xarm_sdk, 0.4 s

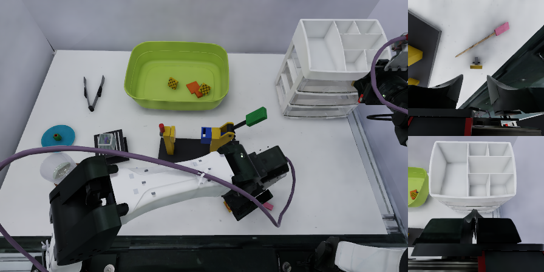R 418 -419 235, 93 0 -36, 0 -100 1, 0. L 162 -86 65, 12 -20 -97, -87 -50 0, 64. Camera -3 6 704, 49 -3 -87, -1 -100 3
right.set_servo_cartesian([418.1, -418.8, 235.3, 178.8, -69.1, 1.2])
right.set_gripper_position(0)
left.set_servo_cartesian([161.6, -85.7, 65.1, -179.8, -13.8, -60.3])
left.set_gripper_position(596)

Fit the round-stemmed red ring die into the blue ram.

right.set_servo_cartesian([398.9, -416.7, 227.8, 181.8, -64.2, -1.1])
left.set_servo_cartesian([160.2, -90.1, 39.6, -179.7, -13.3, -61.2])
left.set_gripper_position(595)
